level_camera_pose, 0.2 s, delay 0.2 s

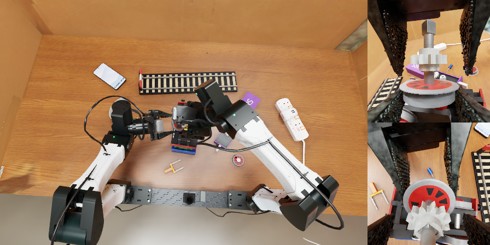R 11 672 217, -57 81 13, 2 -14 99, 68. L -27 694 221, 98 13 13, 9 26 -96, 47. Camera 901, 1 95 31, 100 -1 0
R503668304443581513502486599068 L493673305598513513509526404047

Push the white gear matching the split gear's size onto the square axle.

R507660303443581513502485599069 L493674306598514514510526404030
